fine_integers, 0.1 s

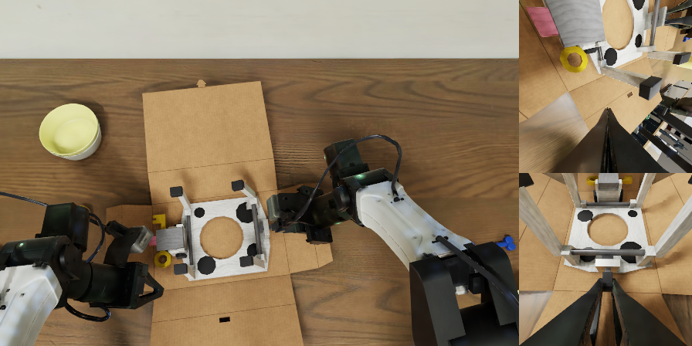R 349 -38 37, -10 71 -70, 99 14 0, 12. L 220 180 91, -2 -58 -81, -6 -81 58, 0. Camera 151 3 818, 37 0 -93, 1 -100 0
34882,-3804,3672,-16139,-18572,-6769,1219,21998,18009,9053,25199,-867,-45,0

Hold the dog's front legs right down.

34680,-3633,3861,-15936,-18555,-6830,592,23449,17840,7923,24508,-1034,-288,0
